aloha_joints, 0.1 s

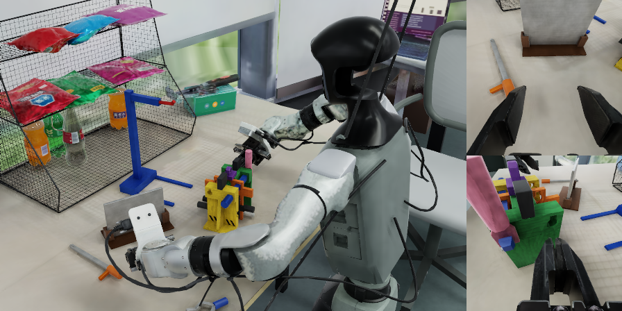R joints -68 -56 93 31 78 -29 56, 315 -68 73, 14 93 -34, 99 -15 0, 3. L joints -10 84 -23 10 -70 3 -34, 308 255 65, 69 -49 -54, -54 -84 8, 57. Camera -261 819 710, 48 -73 -49, -84 -55 0
[-0.179, 1.458, -0.409, 0.172, -1.229, 0.046, -0.590, 0.69, -1.187, -0.980, 1.622, 0.543, 1.360, -0.511, 0.972, 0.04]

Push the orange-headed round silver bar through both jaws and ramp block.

[-0.150, 1.445, -0.397, 0.135, -1.298, 0.108, -0.376, 0.71, -1.186, -0.982, 1.627, 0.537, 1.354, -0.509, 0.965, 0.03]
